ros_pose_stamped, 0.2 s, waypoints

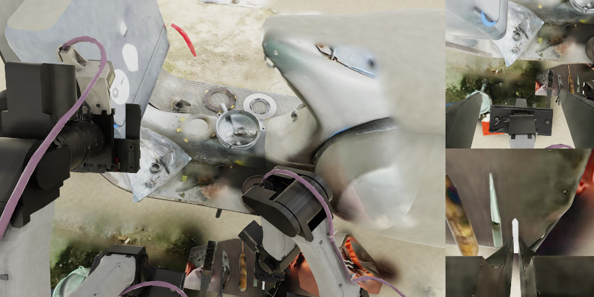R 109 -75 -177, 17 3 -98, 8 -100 -2, 5. L 144 245 350, 71 7 -70, 10 -100 0, 87. Camera -116 6 811, 54 10 -84, 18 -98 0
right_pose: {position: {x: 0.1087, y: -0.0754, z: -0.1768}, orientation: {x: -0.996, y: -0.038, z: -0.086, w: 0.014}}
right_gripper: {position: 0.0051}
left_pose: {position: {x: 0.1444, y: 0.2447, z: 0.3495}, orientation: {x: -0.922, y: -0.046, z: -0.384, w: 0.018}}
left_gripper: {position: 0.0870}

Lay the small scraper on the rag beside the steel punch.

right_pose: {position: {x: 0.1060, y: -0.0867, z: -0.1799}, orientation: {x: -0.996, y: -0.039, z: -0.084, w: -0.003}}
right_gripper: {position: 0.0018}
left_pose: {position: {x: 0.1445, y: 0.2446, z: 0.3496}, orientation: {x: -0.922, y: -0.045, z: -0.384, w: 0.018}}
